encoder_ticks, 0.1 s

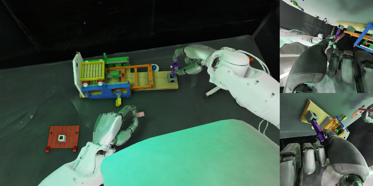R joints 48 -44 37 81 -100 14 -10, 552 -149 111, 9 50 -86, -99 16 -2, 25, tips -45 -78 198, -44 -112 198, -25 -78 97, -5 -81 92, 14 -86 82. L joints 29 -45 17 97 -108 -48 -4, 393 30 106, 39 -80 -46, 89 20 41, 3, tips -40 88 190, -41 99 190, -27 76 99, -5 78 94, 13 84 84. Camera 159 60 799, 41 -7 -91, -17 -98 0
2598,1548,2467,2967,907,2211,1930,25,-45,-78,198,-44,-112,198,-25,-78,97,-5,-81,92,14,-86,82,2382,1531,2245,3150,821,1505,2003,3,-40,88,190,-41,99,190,-27,76,99,-5,78,94,13,84,84

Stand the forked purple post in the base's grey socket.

2597,1548,2468,2972,908,2211,1927,8,-46,-78,198,-44,-112,198,-25,-78,97,-5,-81,92,14,-86,82,2382,1531,2245,3150,821,1505,2003,0,-40,88,190,-41,99,190,-27,76,99,-5,78,94,13,84,84
